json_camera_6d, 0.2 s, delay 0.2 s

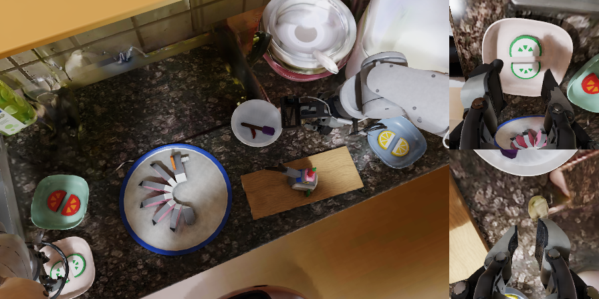R 200 -71 811, -32 16 93, -3 -99 16, 20. L -361 252 687, -12 39 91, -48 -83 29, 40. Camera 812, 0 -33 -94
{"right": {"position": [0.200, -0.071, 0.811], "rotation": [-0.948, -0.028, -0.317, -0.025, -0.986, 0.162], "gripper": 0.020}, "left": {"position": [-0.361, 0.252, 0.687], "rotation": [-0.870, 0.402, -0.286, -0.479, -0.829, 0.289], "gripper": 0.040}}

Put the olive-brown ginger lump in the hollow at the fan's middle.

{"right": {"position": [0.194, -0.082, 0.817], "rotation": [-0.983, 0.033, -0.181, -0.062, -0.986, 0.154], "gripper": 0.021}, "left": {"position": [-0.361, 0.252, 0.687], "rotation": [-0.870, 0.402, -0.286, -0.478, -0.829, 0.289], "gripper": 0.040}}
